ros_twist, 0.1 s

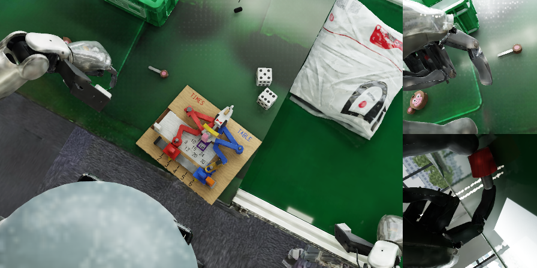R 417 -517 -44, 6 -50 -86, 99 13 -1, 36, tips 93 96 104, 39 146 135, 15 103 70, -4 109 76, -20 104 68. L 375 313 165, -26 -16 -95, -89 43 17, 37, tips 96 -103 97, 41 -149 134, 15 -102 70, -3 -112 70, -17 -107 70. Camera 141 -94 1157, 24 13 -96, 47 -88 0

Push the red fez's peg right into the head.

right_twist: {linear: {x: 0.001, y: 0.005, z: 0.000}, angular: {x: 0.00, y: 0.00, z: 0.00}}
right_gripper: {position: 0.000}
right_thumb: {thumb_x: 0.000, thumb_y: 0.000, thumb_z: 0.000}
right_index: {index_x: 0.000, index_y: 0.000, index_z: 0.000}
right_middle: {middle_x: 0.000, middle_y: 0.000, middle_z: 0.000}
right_ring: {ring_x: 0.000, ring_y: 0.000, ring_z: 0.000}
right_little: {little_x: 0.000, little_y: 0.000, little_z: 0.000}
left_twist: {linear: {x: 0.000, y: 0.000, z: 0.000}, angular: {x: 0.00, y: 0.00, z: 0.00}}
left_gripper: {position: 0.041}
left_thumb: {thumb_x: 0.000, thumb_y: 0.000, thumb_z: 0.000}
left_index: {index_x: 0.000, index_y: 0.000, index_z: 0.000}
left_middle: {middle_x: 0.000, middle_y: 0.000, middle_z: 0.000}
left_ring: {ring_x: 0.000, ring_y: 0.000, ring_z: 0.000}
left_little: {little_x: 0.000, little_y: 0.000, little_z: 0.000}
